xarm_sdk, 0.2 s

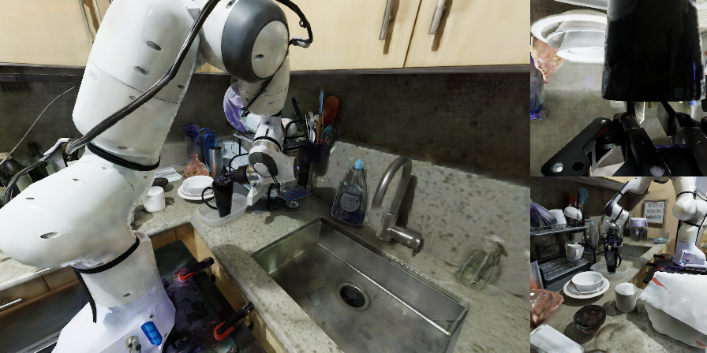R 396 300 333, -32 89 -32, -94 -34 1, 26. Camera -14 -397 702, 63 66 -41, 73 -69 2
arm.set_servo_cartesian([395.6, 299.8, 333.1, 178.6, 71.2, -71.5])
arm.set_gripper_position(262)

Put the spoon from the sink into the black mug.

arm.set_servo_cartesian([395.3, 298.2, 334.1, 178.4, 71.2, -71.7])
